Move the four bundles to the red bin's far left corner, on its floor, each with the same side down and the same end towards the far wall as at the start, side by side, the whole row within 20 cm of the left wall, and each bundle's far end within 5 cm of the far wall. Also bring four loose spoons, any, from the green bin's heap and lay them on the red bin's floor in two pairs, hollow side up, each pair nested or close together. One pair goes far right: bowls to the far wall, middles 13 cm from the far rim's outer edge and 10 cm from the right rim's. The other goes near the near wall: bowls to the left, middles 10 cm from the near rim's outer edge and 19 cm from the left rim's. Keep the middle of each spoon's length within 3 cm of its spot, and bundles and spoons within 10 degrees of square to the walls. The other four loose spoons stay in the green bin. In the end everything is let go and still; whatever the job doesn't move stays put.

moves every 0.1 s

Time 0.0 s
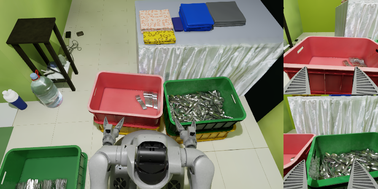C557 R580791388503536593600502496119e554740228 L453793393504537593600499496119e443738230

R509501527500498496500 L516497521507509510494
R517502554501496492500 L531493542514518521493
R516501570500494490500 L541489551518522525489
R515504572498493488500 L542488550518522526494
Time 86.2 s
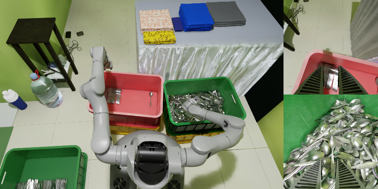C557 R610837437530586542566513426037e632733337 L432775494494589545599500514039e429687379

R504500499
R501498501
hold
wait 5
R504516504500500500495
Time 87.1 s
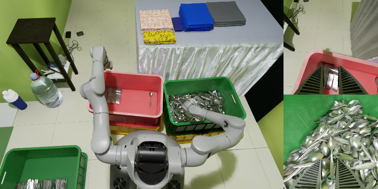C557 R612837438530585542565514425036e632733338 L432775494494589545599500514039e429687379

R509531508500499500495
R510540507499499500494
R510540507499499500494
R506530506499498500494
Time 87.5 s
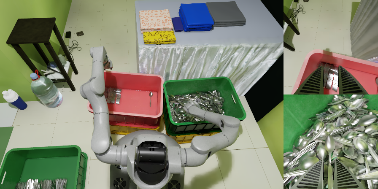C557 R617850442530585543566514426026e629738340 L432775494494589545599500514039e429687379

R503522503499499499494
R501515503499499500495
R500513503e495500507
R500508501e497498506
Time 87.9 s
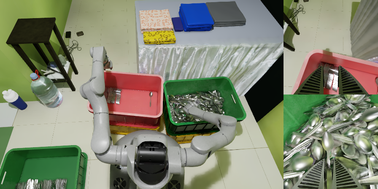C557 R618856442530586541566512426020e627739342 L432775494494589545599500514039e429687379

R498498506
R500500500500500500500
R500500500
hold
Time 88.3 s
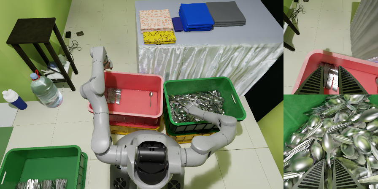C557 R619856442530586541566512426020e628739342 L432775494494589545599500514039e429687379

R500500502
R498499502
R498499502
R498499502501500500495
R498499502501500500495
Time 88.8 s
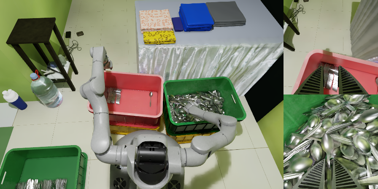C557 R619855442531586541566512425016e628739342 L432775494494589545599500514039e429687379

R498500502501499500494
R498500502500499500495
R499500501500500500495
R500500500500500500495
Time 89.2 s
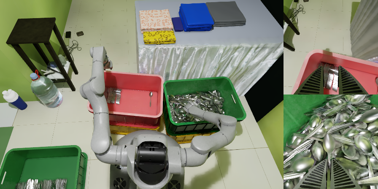C557 R618855443530586541566512426009e627739342 L432775494494589545599500514039e429687379

R501500499500500500495
R500500500500500500495
R501500500500500500495
R501500500500500500495
R499489498500500500507
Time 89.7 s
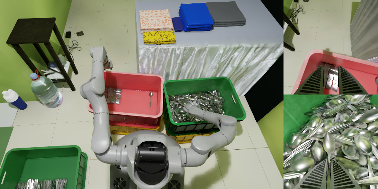C557 R618855442530586541566512426008e627739342 L432775494494589545599500514039e429687379

R498477496
R498468498
R499467500
R499479501
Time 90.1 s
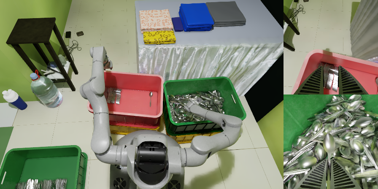C557 R617846440530586540566512426008e631735339 L432775494494589545599500514039e429687379

R500491503
R500497502
R500498502
R500498502
R500498501
hold
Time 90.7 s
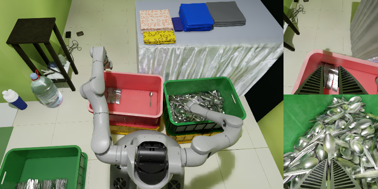C557 R617844441530586541566512426008e631734339 L432775494494589545599500514039e429687379

hold
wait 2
R483480512501495504500
R466460524502490507500
R459447530503488508500
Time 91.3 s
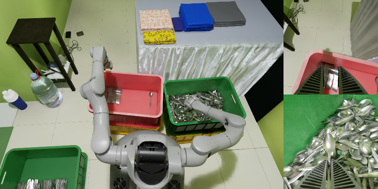C557 R609834447521587545572517432008e632730339 L432775494494589545599500514039e429687379

R459446527503487507500
R459446525503487506500
R458447523502488505500
R454449522502488504500
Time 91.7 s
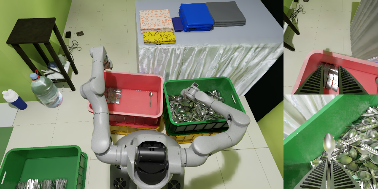C557 R592812457506586550581525447008e632723343 L432775494494589545599500514039e429687379

R451451521502487502500
R446456518502487501500
R442459517502487501500
R436469514501487500500
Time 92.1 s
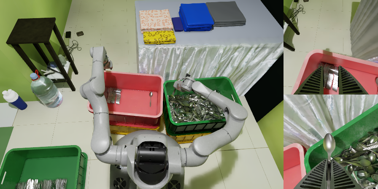C557 R571795465496585553589528463008e627718353 L432775494494589545599500514039e429687379

R432476513501487499500
R428491508500487498500
R427502504499487498500
R430520499497488497500
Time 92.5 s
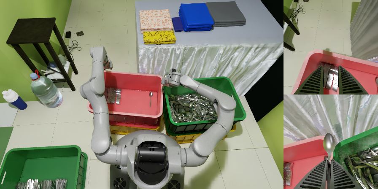C557 R548791469490585552594525477008e616716365 L432775494494589545599500514039e429687379

R433533497497490496500e453502529
R443550495497492495500e453509524
R450553498497495496500
R465564500498497496500
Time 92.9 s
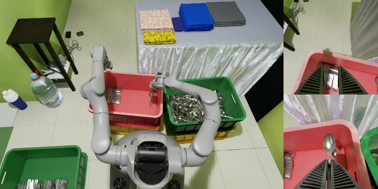C557 R525811471490588547598518487008e596721375 L432775494494589545599500514039e429687379

R476571500498499495500
R489574502499501496500
R494574504500501497500
R502570504501502498500
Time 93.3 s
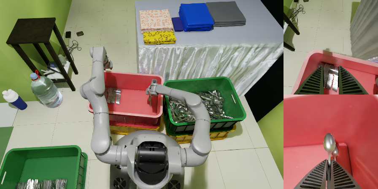C557 R522838474496588547598512487008e582735376 L432775494494589545599500514039e429687379

R505562505502502499500
R506551503502501499500
R504542500
R500531499
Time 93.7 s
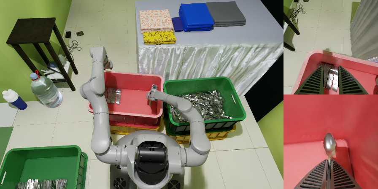C557 R525856476497587550598511485008e573746372 L432775494494589545599500514039e429687379

R499526496e483521488
R497516496e491514491
R498511493
R498504496500500500515
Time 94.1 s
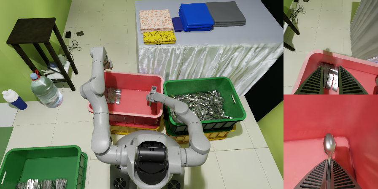C557 R524860476498587550598511486010e569750369 L432775494494589545599500514039e429687379

R498503497500501501515
R501503498500501500510
R501503498
hold
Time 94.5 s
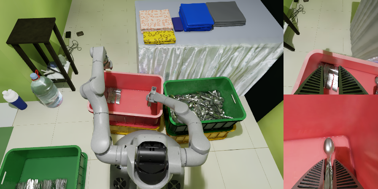C557 R524861475498587550598511485022e570750369 L432775494494589545599500514039e429687379

hold
hold
R500484496500500500508
R500468493500500500508
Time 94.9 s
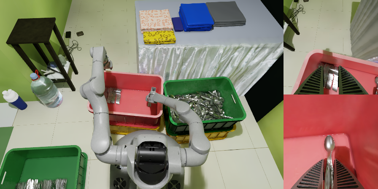C557 R524858473498587549598510486027e573748370 L432775494494589545599500514039e429687379

R502455498501500501512
R503452499501500501509
R502469502501501501505
R501486505e506498500
